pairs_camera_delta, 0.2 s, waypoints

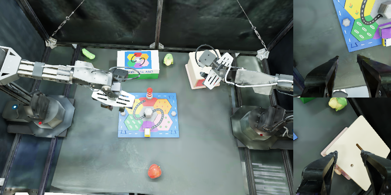R 258 -127 856, -29 -27 92, 58 -81 -6, 41. L -122 49 781, -1 42 91, 97 23 -9, 31. Camera 890, 1 -41 -91

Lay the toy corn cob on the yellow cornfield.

R: position x=-19 y=-12 z=+2 rotation rx=-0.5 ry=-1.1 rz=-7.3 grip=+1 | L: position x=+0 y=+0 z=+0 rotation rx=+0.0 ry=+0.1 rz=+0.1 grip=+1
